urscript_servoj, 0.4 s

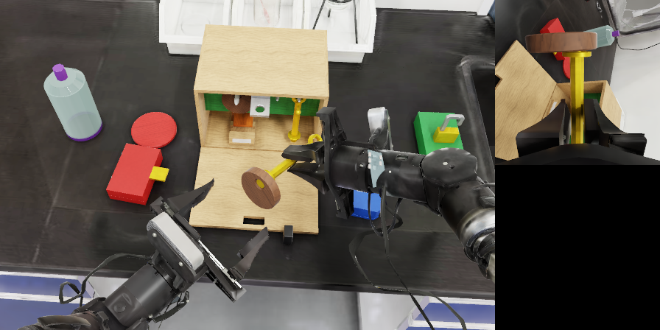R joints 11 104 -77 74 47 10, 430 -55 233, 44 77 -46, 44 26 86, 11. L joints -39 93 -33 2 -57 14, 338 22 231, 75 -66 1, 63 73 26, 85. Camera 17 -17 816, 56 4 -82, 7 -100 0
servoj([0.1992, 1.8148, -1.3405, 1.2895, 0.8198, 0.1818]) # right
rq_move(222) # right
servoj([-0.6894, 1.6272, -0.5735, 0.0262, -0.9874, 0.2399]) # left
rq_move(10) # left

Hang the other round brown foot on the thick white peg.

rq_move(255) # right
servoj([-0.6359, 1.6549, -0.5991, 0.1498, -1.0013, 0.4431]) # left
